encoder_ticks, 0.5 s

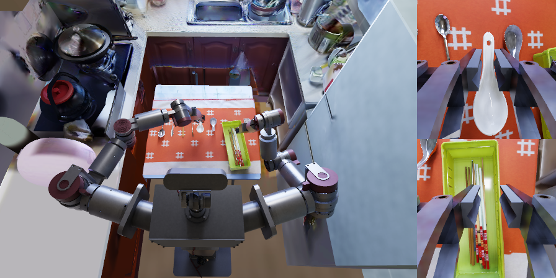R joints 150 -91 -91 -96 -2 130 11, 457 -225 131, 42 3 -91, 8 -100 1, 24. L joints 1 95 4 -45 -80 60 -70, 554 14 84, 35 -27 -90, -5 -96 26, 15. Camera -200 -30 1222, 49 0 -87, 1 -100 1
3756,1012,1018,957,2022,3533,2178,24,2056,3128,2091,1534,1135,2736,1251,15

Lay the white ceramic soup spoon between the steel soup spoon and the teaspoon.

3756,1012,1018,957,2022,3533,2178,24,2119,3234,2130,1736,1099,2670,1309,0
